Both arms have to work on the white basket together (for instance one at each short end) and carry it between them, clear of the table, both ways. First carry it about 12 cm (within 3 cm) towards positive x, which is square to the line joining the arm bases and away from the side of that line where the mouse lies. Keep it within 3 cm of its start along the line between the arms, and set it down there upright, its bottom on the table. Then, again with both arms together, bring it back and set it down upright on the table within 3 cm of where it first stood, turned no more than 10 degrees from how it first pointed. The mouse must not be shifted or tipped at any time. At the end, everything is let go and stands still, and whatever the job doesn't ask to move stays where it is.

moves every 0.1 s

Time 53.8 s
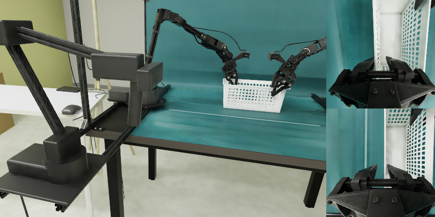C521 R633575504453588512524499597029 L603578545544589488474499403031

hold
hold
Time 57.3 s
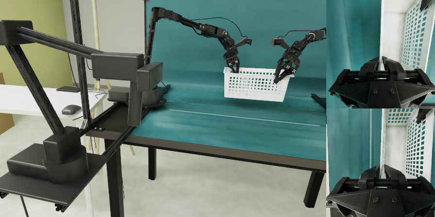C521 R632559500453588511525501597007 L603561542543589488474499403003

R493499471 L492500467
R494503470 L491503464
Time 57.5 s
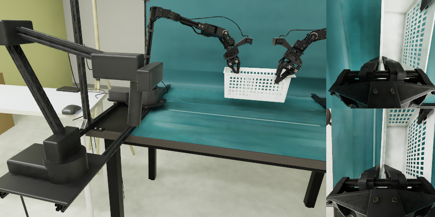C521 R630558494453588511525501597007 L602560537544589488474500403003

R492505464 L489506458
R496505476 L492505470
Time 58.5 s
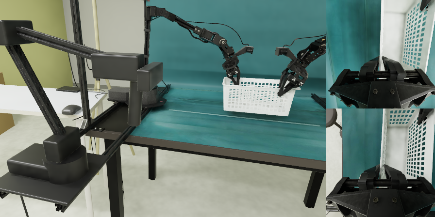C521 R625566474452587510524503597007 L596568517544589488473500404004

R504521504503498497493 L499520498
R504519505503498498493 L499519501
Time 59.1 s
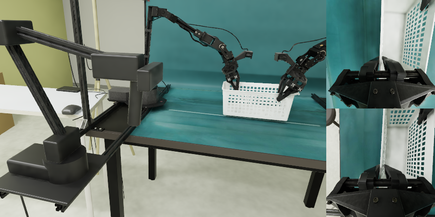C521 R624571473452587509524503597007 L596574516544589488473500404004

R505514506503499497493 L499513501
R505511506503499497493 L499510502
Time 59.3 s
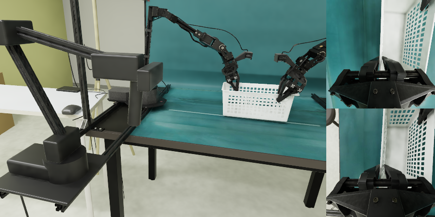C521 R624572473452587509525503597007 L596574516544589488473500404004

R505510506503498498493 L499509502
R505510507503498497493 L500509502
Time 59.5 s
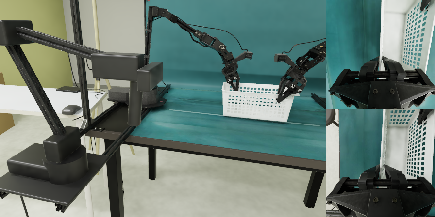C521 R624572473452587509525503597007 L596574516544589488473500404004

R505510506503498497493 L500509502
R505510507503499497493 L499508502
R505509507503499497493 L500508502
R505509507503498497493 L500508502
R505509507503498497493 L499508502
R505512507503498498493 L499511502
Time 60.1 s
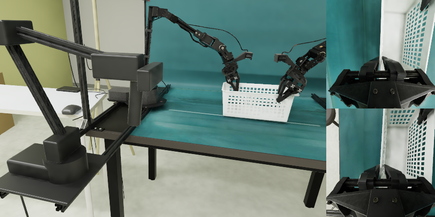C521 R624572473452587509525503597007 L596575516544589488473500404004

R505515507503499497493 L499514502
R505517507503499497493 L499515502
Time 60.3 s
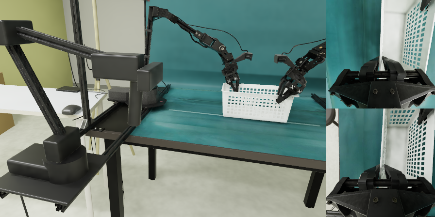C521 R624573473452587509525503597008 L596575516544589488473500404004

R506514507503498497521 L500513502500499501525
R506512507503498497521 L499511502500499502525
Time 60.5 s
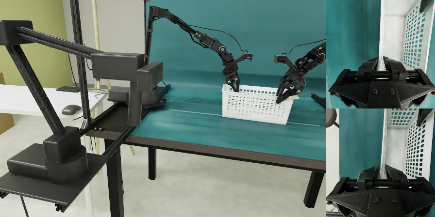C521 R623573473450586509525504597018 L597575515546588488472501404018

R508513507504498496515 L497512502499498503517
R510514507504498495500 L496513506499497504500
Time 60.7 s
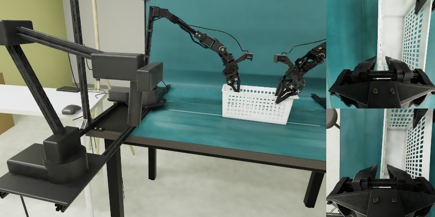C521 R623573473449586509525504597027 L597575515546588488472501404027

R510514506504498494500 L495512507499497504500
R511514506503498494500 L495512507499497504500
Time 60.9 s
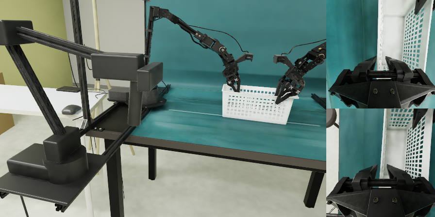C521 R623574473450586510524503597027 L597576515546588488472501404027

R510512505503499495500 L495510506499497504500
R507507503502499497500 L495508506499498503500
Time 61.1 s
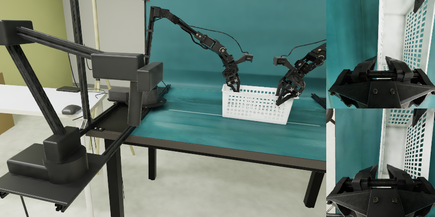C521 R624575474452587511524501597027 L597577515545589488472501404027

R504504501 L497505505
R502502500 L498503502
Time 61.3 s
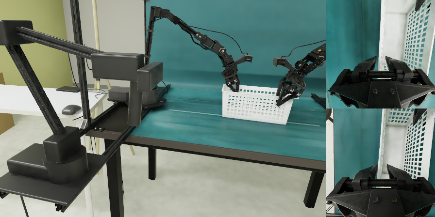C521 R625576474453587511524500597027 L596578516544589488474499403027

L499502501
hold
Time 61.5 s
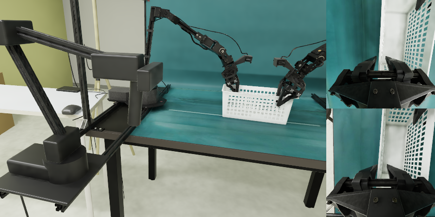C521 R625576474453588511523500597027 L596578516544589488474499403027

hold
hold
R507484499500500500518 L493484501501500500518
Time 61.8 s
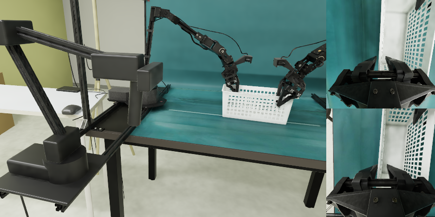C521 R626576475454588511523500597030 L596578516543589488474499404031

R513467497500500500518 L487467503501500500518
R519451494499500501521 L480449504500500499520
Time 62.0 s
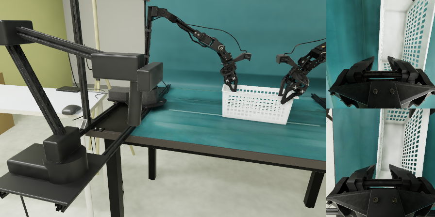C521 R630571475455589512524499597046 L593573516542590488473499404047

R521442492499500502513 L476441506500499498512
R519443490499500503507 L477443507500499498506
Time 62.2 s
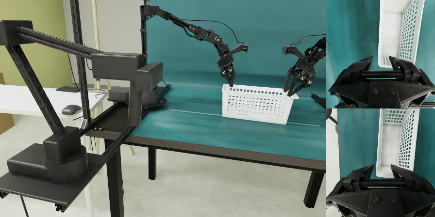C521 R634562474455589512524499597055 L588564517541590488473499404055

R518448491 L480447507
R510467493 L489465504
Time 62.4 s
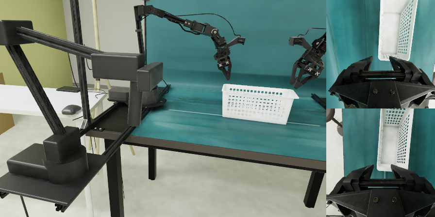C521 R638555473455588512524499597055 L584557519541590488473499404055

R502482495 L498479503500499497500
R497491496 L502489501
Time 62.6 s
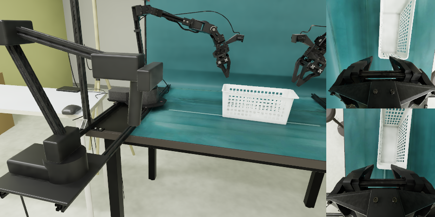C521 R639553473455588512524499597055 L583556519541590488473499404055

R496492497 L503490501
R495492497 L503490501
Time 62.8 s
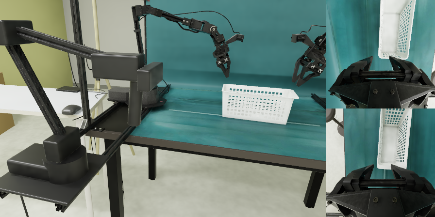C521 R639553473455589512524499597055 L583556519541590488473500404055

R495493497 L504491501
R497494498 L503493501
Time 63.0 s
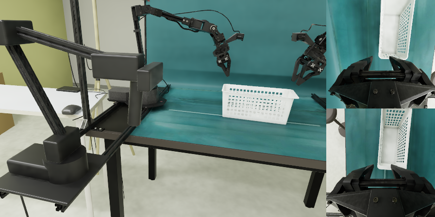C521 R638552472454588512524500597055 L584554519542590488474500404055

R498497498 L502496501
R499498499 L501497500
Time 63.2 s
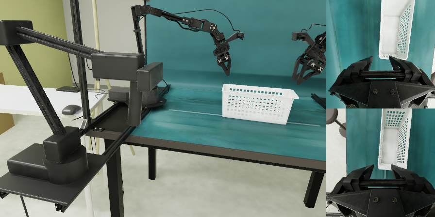C521 R638552472453588511524500597055 L584553519543589488474500403055

hold
hold
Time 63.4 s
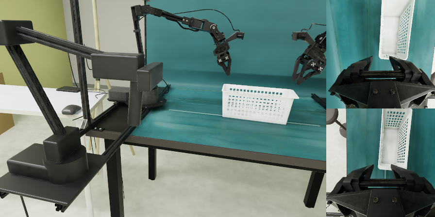C521 R638551472453588511524500597055 L584553519543589488474500403055

hold
hold
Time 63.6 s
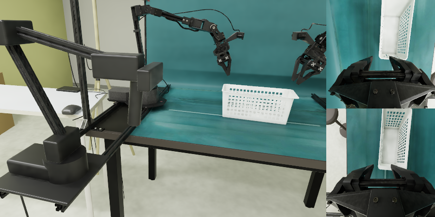C521 R638551472453588511524500597055 L584553519543589488474500403055

hold
hold
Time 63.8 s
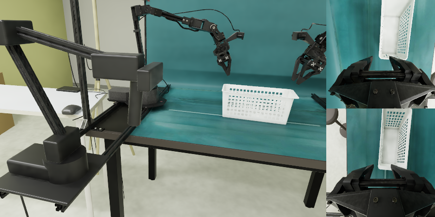C521 R638551472453588511524500597055 L584553519543589488474500403055

hold
hold
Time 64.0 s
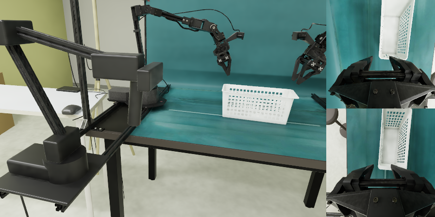C521 R638551472453588511524500597055 L584553519543589488474500403055

hold
hold
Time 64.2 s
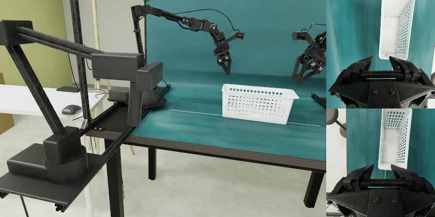C521 R638551472453588511524500597055 L584553519543589488474500403055

hold
hold
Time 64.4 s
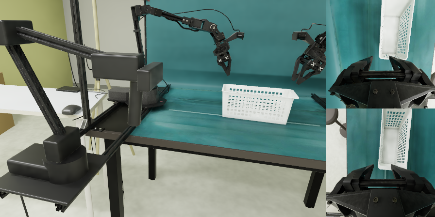C521 R638551472453588511524500597055 L584553519543589488474500403055

done
